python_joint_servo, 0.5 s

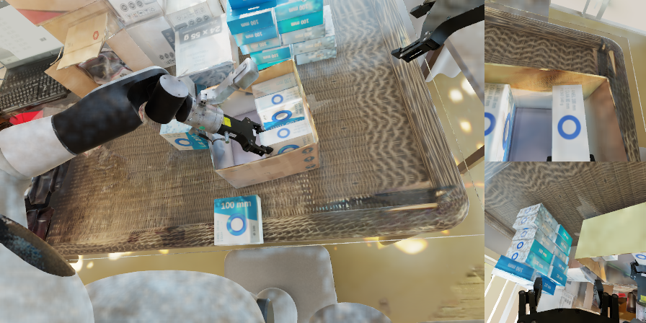R joints 134 82 -116 -85 -142 -29 -74, 470 -397 319, 47 44 -77, -83 51 -22, 69. L joints -95 20 106 -85 -86 40 -27, 397 -104 135, -8 -62 -78, -96 -15 22, 45. Camera 107 -211 718, 37 25 -89, -2 -96 -28
right.servo_j([2.333, 1.428, -2.022, -1.476, -2.486, -0.515, -1.286])
right.gripper.move(0.069)
left.servo_j([-1.656, 0.351, 1.848, -1.476, -1.496, 0.694, -0.470])
left.gripper.move(0.045)

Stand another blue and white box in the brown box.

left.servo_j([-1.619, 0.335, 1.859, -1.472, -1.487, 0.670, -0.443])
left.gripper.move(0.006)
